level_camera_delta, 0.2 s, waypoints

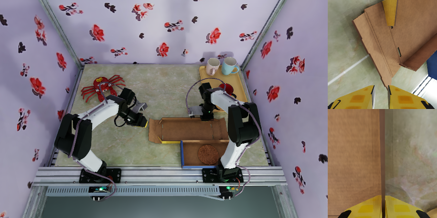R 242 916 485, 2 100 1, -1 -1 100, 2. L -95 865 414, 59 80 -10, 74 -59 -33, 13. Camera 949, 1 86 51, 100 -1 0

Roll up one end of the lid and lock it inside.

R498502494499499502498 L494490498491477491505
